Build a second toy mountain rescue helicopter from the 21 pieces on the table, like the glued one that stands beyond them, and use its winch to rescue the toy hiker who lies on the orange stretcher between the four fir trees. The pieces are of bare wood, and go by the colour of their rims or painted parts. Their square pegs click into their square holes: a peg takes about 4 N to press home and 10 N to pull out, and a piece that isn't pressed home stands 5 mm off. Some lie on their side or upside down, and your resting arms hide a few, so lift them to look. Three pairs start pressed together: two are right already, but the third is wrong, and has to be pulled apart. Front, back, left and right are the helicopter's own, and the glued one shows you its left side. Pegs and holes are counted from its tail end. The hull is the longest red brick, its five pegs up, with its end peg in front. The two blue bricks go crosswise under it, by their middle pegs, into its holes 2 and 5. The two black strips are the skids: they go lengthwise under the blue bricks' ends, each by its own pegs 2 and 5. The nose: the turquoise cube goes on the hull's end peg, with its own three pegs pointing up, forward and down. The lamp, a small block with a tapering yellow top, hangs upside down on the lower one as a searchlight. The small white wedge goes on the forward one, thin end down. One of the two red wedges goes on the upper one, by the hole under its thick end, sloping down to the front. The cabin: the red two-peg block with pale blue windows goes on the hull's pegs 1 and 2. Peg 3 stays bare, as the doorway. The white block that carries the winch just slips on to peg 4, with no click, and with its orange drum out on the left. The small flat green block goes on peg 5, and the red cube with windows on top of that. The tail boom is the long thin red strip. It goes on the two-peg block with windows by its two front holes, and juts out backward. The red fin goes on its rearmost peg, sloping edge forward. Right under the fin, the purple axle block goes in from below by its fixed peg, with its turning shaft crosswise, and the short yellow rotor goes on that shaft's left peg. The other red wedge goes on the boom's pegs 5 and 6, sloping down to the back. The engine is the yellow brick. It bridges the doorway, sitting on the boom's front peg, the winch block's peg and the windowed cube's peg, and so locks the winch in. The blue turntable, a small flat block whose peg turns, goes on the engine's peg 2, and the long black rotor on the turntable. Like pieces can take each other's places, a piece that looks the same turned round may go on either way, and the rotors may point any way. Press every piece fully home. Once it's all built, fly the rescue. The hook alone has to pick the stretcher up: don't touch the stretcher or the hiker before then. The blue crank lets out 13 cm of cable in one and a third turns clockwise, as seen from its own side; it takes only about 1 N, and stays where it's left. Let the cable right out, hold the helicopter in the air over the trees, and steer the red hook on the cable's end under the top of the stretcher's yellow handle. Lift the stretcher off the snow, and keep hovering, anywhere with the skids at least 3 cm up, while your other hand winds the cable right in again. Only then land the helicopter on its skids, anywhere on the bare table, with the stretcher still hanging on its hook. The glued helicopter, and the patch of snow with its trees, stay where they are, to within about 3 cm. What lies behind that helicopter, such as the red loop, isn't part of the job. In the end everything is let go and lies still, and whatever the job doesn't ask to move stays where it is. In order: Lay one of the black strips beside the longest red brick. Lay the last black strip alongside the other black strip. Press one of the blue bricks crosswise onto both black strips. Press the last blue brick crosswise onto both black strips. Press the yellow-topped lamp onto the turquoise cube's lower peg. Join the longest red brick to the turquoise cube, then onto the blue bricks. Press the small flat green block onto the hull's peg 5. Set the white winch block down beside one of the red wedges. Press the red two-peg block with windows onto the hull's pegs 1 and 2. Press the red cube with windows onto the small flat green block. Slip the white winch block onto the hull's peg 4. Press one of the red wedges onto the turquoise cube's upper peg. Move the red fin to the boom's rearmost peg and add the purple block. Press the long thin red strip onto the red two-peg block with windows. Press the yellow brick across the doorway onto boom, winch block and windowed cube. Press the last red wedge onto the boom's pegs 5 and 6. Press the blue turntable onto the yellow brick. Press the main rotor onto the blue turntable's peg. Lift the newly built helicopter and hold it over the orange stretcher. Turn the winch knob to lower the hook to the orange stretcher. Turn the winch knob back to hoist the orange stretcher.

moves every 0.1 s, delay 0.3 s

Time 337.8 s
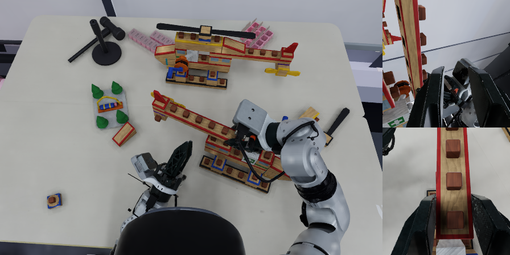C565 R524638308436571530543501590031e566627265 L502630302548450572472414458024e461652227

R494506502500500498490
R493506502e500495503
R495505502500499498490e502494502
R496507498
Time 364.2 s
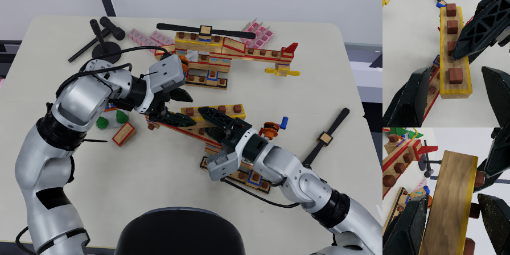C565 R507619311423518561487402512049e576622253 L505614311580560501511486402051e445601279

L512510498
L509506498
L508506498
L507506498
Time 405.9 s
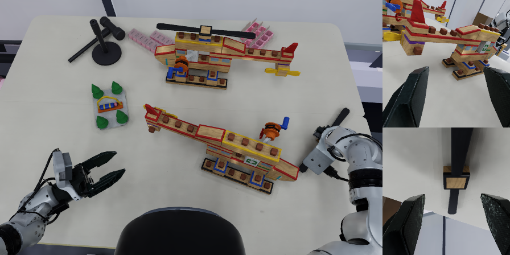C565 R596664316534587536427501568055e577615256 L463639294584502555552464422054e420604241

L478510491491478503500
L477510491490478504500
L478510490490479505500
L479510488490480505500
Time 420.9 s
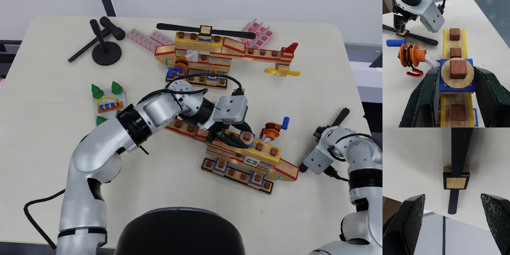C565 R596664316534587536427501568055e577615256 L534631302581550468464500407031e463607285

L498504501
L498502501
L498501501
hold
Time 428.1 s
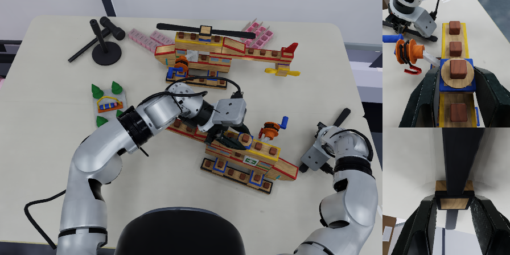C565 R599673321535587536427501568031e571618265 L534633302580551469464500407032e463608285

R491462500 L491494502498498503500
R487460500 L491491502498499502500
R487460500 L492491501498499502500
R484458500 L483492501498499503500
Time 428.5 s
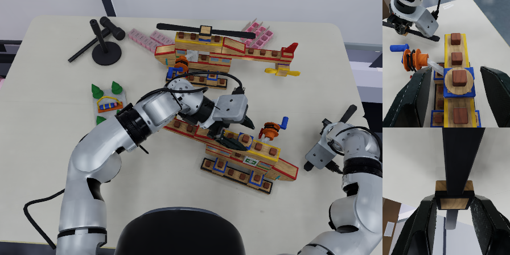C565 R599665320536586535427503568031e574615262 L534629303582549469463503407049e463606285

R483458499 L474492502498498503500
R483460499501498502490 L472492501498499502500
R478462498501496502490 L468494499497500502500
R474465495501495502490 L463496499497500502500
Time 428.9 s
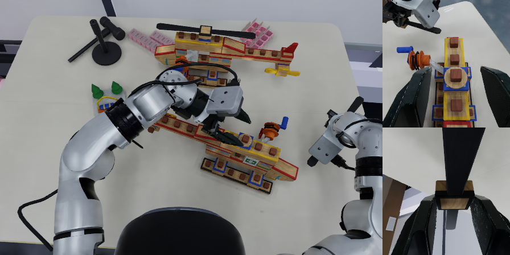C565 R596652319536587535427503568031e576610260 L530623304582549470464503407049e460603284

R472467494501495502490 L462498500498500502500
R468470494501494502490 L466501499
R466472493501494502490 L468502499497500502500
R465474493501493502490e502485495 L469503500497499502500
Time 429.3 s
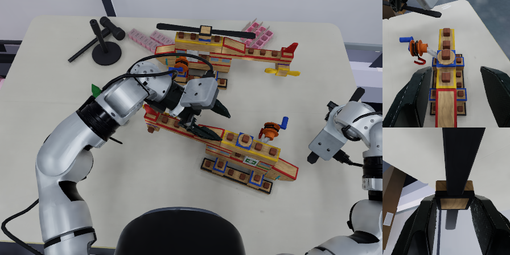C565 R589641318535587535425503566031e577607259 L519618304581550470464503407049e452600282

R465474492501493502490e501482496 L480505500497499501500
R465478490500493502490 L491507500497499501500
R464484489498493502490 L497508500497499501500
R465480490499494502490 L497508500497499502500
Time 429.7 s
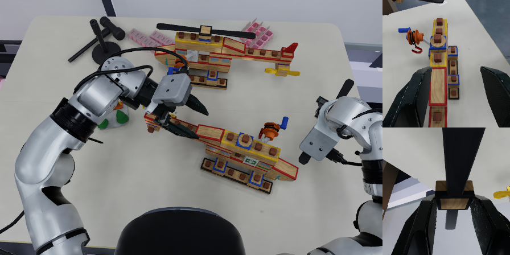C565 R578631316531587539420502560031e577603258 L508616304581550470463503407049e446599280

R466479489499494501490 L497508500497499502500
R467486488497494502490 L497508501497499502500
R468488487496494501490 L497507501497498502500
R467487488496495501490 L498506501
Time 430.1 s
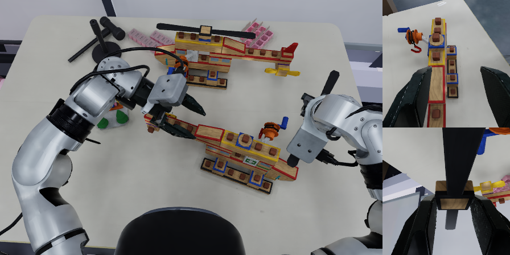C565 R566622313527586543415501552031e577596257 L508616304581549469463503407049e445599279

R469487488496495501490 L499504501
R468491488495495501490 L500502501
R466491488496494501490
R466490489497495501490 Le500494499
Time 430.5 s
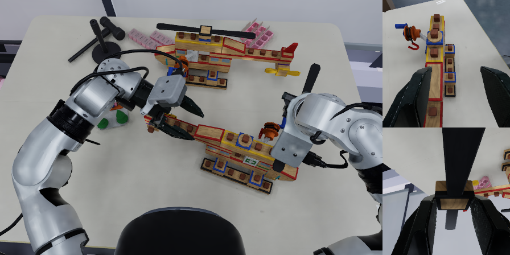C565 R554614310523586545410501544031e574587257 L507617304581550468463500407049e445600279

R470506490497496501490 Le500494499
R475518492498498501490
R479523494
R483516497e493492503 L500498500
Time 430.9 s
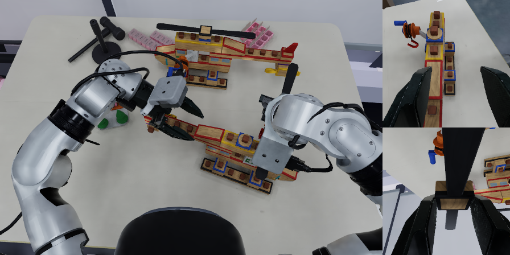C565 R543610306520587544407502538031e570580258 L507618304580551469464500407049e445599279

R488513500e493491501
R493513501
R495515500
R495510501
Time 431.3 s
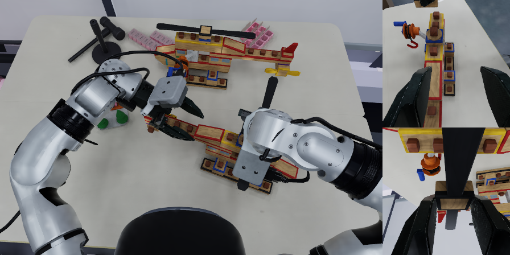C565 R536617304518588543407502536031e568579260 L507618304580550468464500407049e445599279

R495507502
R495506502
R495505502e495494500
R496505502e494493499
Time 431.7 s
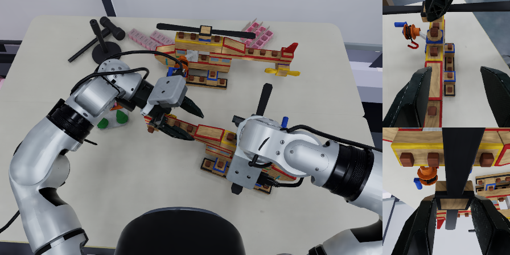C565 R534622303518589542407502536031e567578261 L507618304581550468464500407049e445599279

R497504502
R499504502
R498500503
R498498503
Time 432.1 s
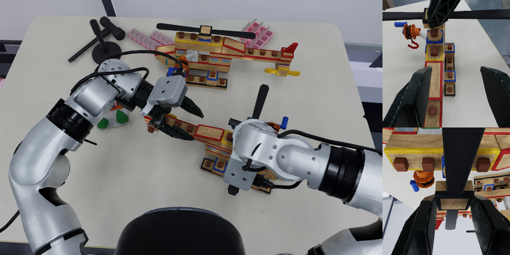C565 R533624303519588544407502536031e566576261 L507618304581550469464500407049e445598279

R498498502
R498498502
R498498503
R498498502
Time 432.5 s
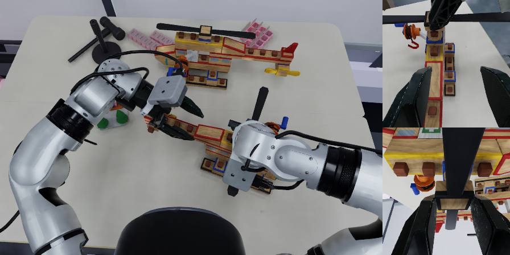C565 R533625303519588543407502536031e565576261 L507618304581550469464500407049e445598279

R499498502
R499498501
hold
hold
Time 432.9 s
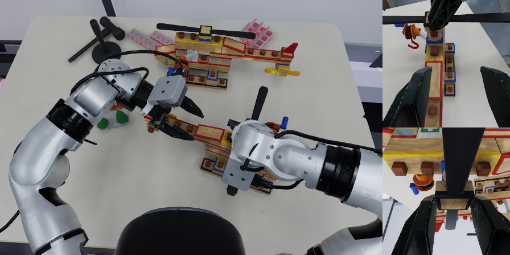C565 R533625303519588543407502536031e565576262 L507618304581550469464500407049e445598279

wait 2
R499502501501500500490
R498505501503500500490
R499506501
R500505500
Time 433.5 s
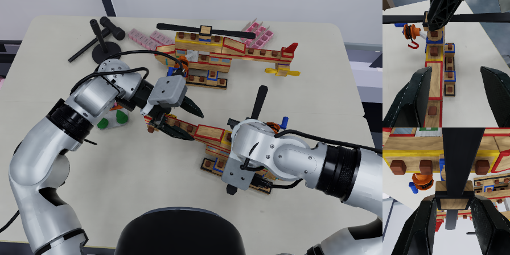C565 R532625303518588544407501536031e565576262 L507618304581550469464500407049e445598279

R501504500
R501503500
R501504499
R501504500e498496498
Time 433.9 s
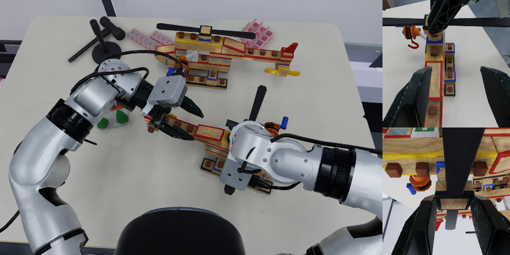C565 R532626304518587545407500537031e565576262 L507618304581550469464500407049e445598279

R501504499e497495498
R501505499
R502506497
R501505497498500500490
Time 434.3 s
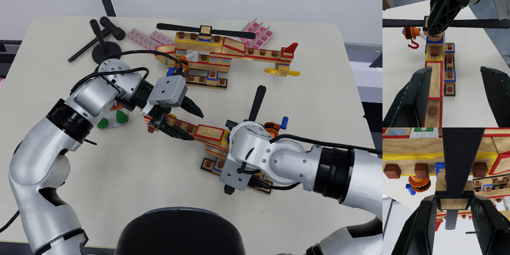C565 R532626304518587546407500536031e564576262 L507618304581550469464500407049e445598279

R501505496
R501505497497500499490
R501505497
R501505497
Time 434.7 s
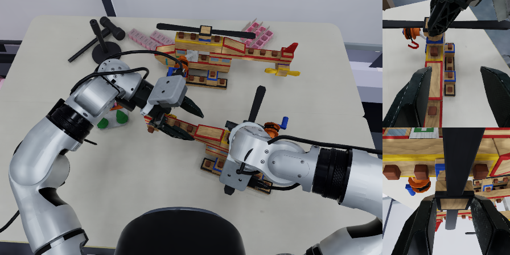C565 R532627304518587546407500536031e564575262 L507618304581550469464500407049e445598279

R501505497
R501505497
R501505497
R501505497
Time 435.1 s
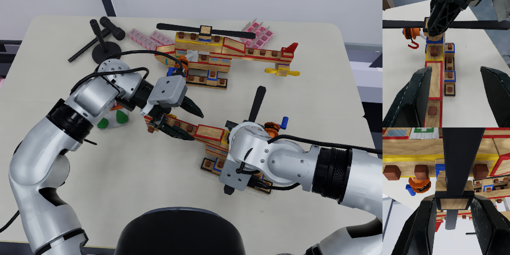C565 R532627304518587546407500537031e564575262 L507618304581550469464500407049e445598279

R501505497
R501505497
R502503496498499500490
R502502495499498500490
R500503495498497499490
R498503496499496499490
R498502498499500499490
R498502500499503499490
R499502501499504499490
R501503501499504500490
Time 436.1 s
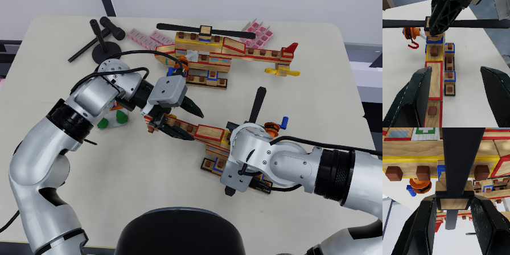C565 R532627303517587546407500536031e564575262 L507618304581550469464500407049e445598279

R504503501499500500490
R505502500499496500490
R504503498498495500490
R504503497499496499490
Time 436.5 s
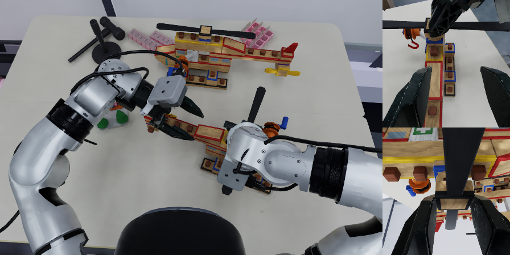C565 R531627304519587545408500538031e563575262 L507618304581550469464500407049e445598279

R502503496499501499490
R501503495499504499490
R500503497499505499490
R499503498499503499490
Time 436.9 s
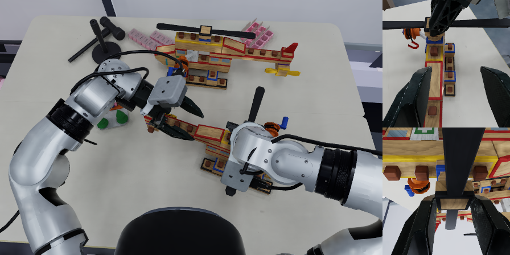C565 R532627304516587546406499535031e564575261 L507618304581550469464500407049e445598279

R500504498498500499490e496496500
R500505498497497499490e499497498
R502505498497497499490
R502505498
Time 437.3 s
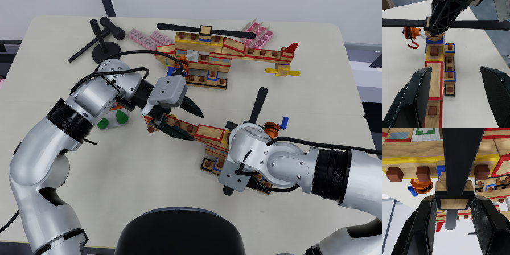C565 R532627303519587546408500539031e564575262 L507618304581550469464500407049e445598279

R502505498
R502505498
R502505498
R502505498
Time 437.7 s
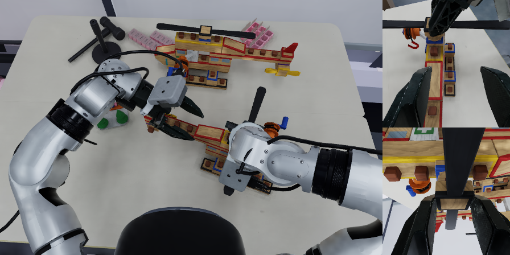C565 R532627304518587546407500537031e563574261 L507618304581550469464500407049e445598279

R502505498
R502505498
R502500498
R502495497
R501496499500500500490
R500497503502501500490
R500498504
R500499502
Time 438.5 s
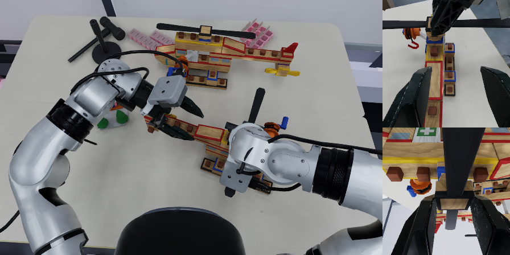C565 R532627303518588544407502536031e563574261 L507618304581550469464500407049e445598279

hold
hold
hold
hold
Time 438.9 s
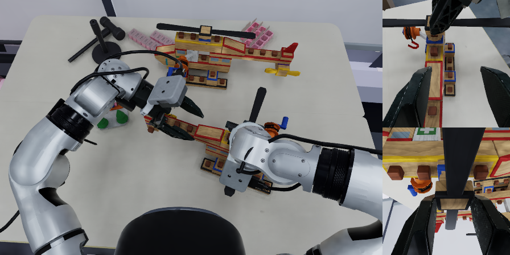C565 R532626303519588544407501537031e563574261 L507618304581550469464500407049e445598279

hold
hold
R500500501
R500499502501499500490
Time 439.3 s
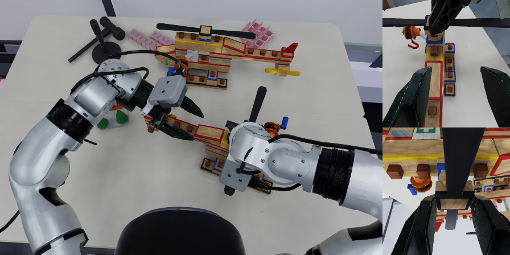C565 R532626303519587545407501537031e563574261 L507618304581550469464500407049e445598279

R501500502
R501501501
hold
R500502499
R501503500
R501503500
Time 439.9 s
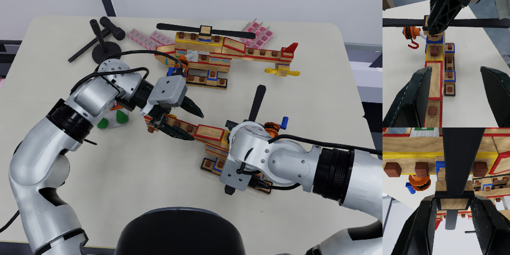C565 R532626304518587546407500536031e563574261 L507618304581550469464500407049e445598279

R501503500
R500503500
R500503499499501500490
R501503498
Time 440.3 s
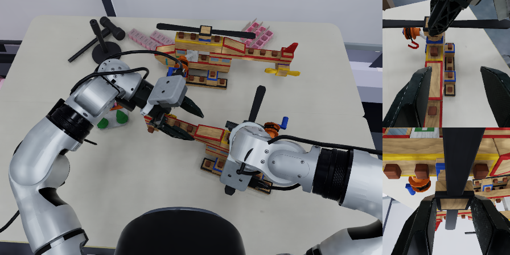C565 R532627304518587546407500536031e563574261 L507618304581550469464500407049e445598279

R500503498498502500490
R499504498497503500490
R500503500498502500490
R501502502
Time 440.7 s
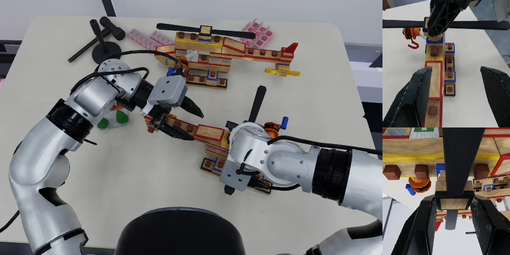C565 R532627304518587546407500537031e563574262 L507618304581550469464500407049e445598279

R502501501499497501490
R503501499499495501490
R503500498500496500490
R502500496
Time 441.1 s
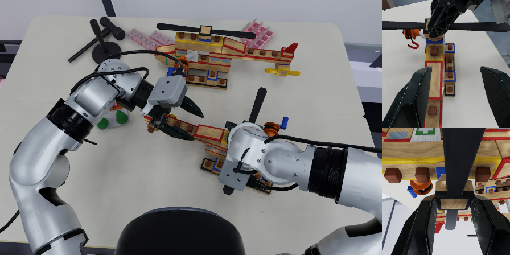C565 R532628304519587545407501538031e563574262 L507618304581550469464500407049e445598279

R501501495499503499490
R499501495499506499490
R498501497499505499490
R497501497
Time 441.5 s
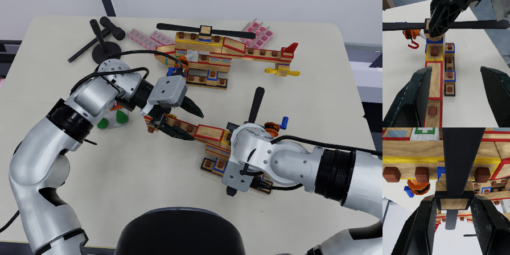C565 R532628304516587546406500534031e564575261 L507618304581550469464500407049e445598279

R497500500499497500490
R497500502499494500490
R499500502499495500490
R500500502
